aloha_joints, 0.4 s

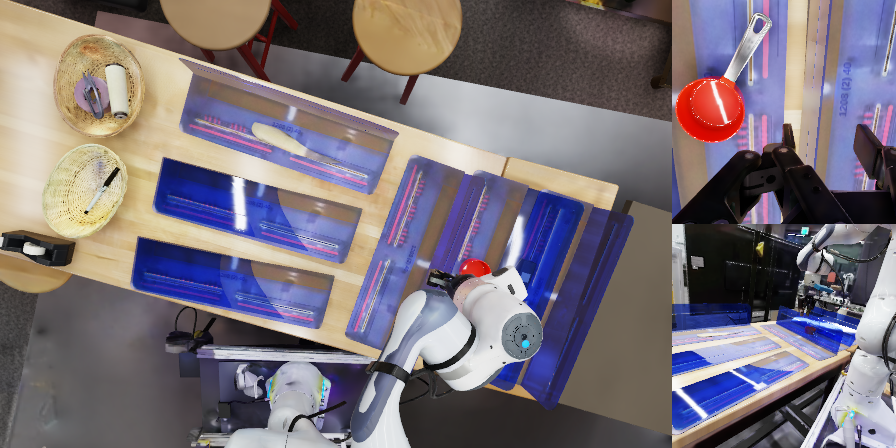R joints -9 0 -36 -123 5 118 -31, 376 -356 136, -1 9 -100, 31 95 8, 48. Camera 650 -110 1101, -16 0 -99, 0 -100 0
[-0.156, -0.005, -0.624, -2.146, 0.079, 2.068, -0.532, 0.56]

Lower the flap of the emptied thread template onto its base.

[-0.159, 0.019, -0.632, -2.124, 0.122, 2.093, -0.558, 0.55]
